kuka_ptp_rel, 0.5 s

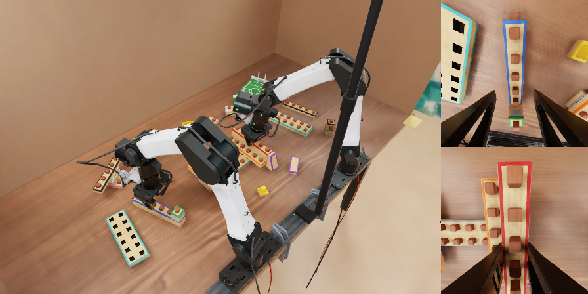R joints 31 103 66 -43 7 32, 312 -85 72, 21 -2 -98, -2 -100 1, 31. L joints 14 110 77 -57 -1 -5, 337 339 73, -1 1 -100, 34 -94 -1, 58. Camera -251 601 912, 52 -48 -70, -68 -73 0

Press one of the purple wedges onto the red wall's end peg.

R: PTP_REL {A1 -0.23, A2 0.46, A3 -0.52, A4 0.94, A5 -0.03, A6 -0.23}
R: GRIP(19.0)
L: GRIP(59.3)
